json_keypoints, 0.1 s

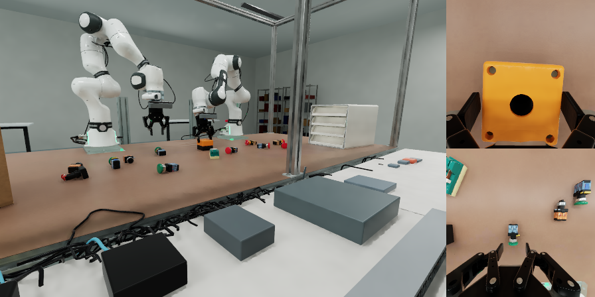R 310 -303 119, 1 0 -100, -4 -100 0, 59. L 324 0 45, 26 0 -97, 0 -100 0, 89. Camera 1474 -734 245, -78 60 -17, 61 80 1
{"right": {"points": [309.5, -302.9, 238.7, 311.8, -263.3, 118.8, 308.8, -341.8, 118.6]}, "left": {"points": [293.3, 0.8, 161.2, 324.3, -54.1, 45.6, 324.4, 54.7, 45.1]}}

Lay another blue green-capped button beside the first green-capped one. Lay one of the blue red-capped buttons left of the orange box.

{"right": {"points": [331.9, -352.3, 248.9, 333.3, -313.0, 129.0, 330.5, -391.0, 128.8]}, "left": {"points": [293.4, 1.1, 170.7, 324.5, -54.3, 55.2, 324.7, 54.9, 54.6]}}
